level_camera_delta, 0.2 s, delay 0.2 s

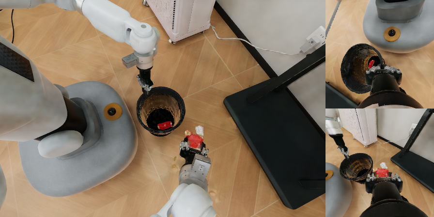R 126 638 97, 22 74 64, 95 -1 -31, 57. L -85 739 332, -5 94 -35, -63 24 74, 12. Camera 1049, 0 94 34, 100 0 0

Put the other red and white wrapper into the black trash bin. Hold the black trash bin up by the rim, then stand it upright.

R421499578499458491459 L512496477500505499488
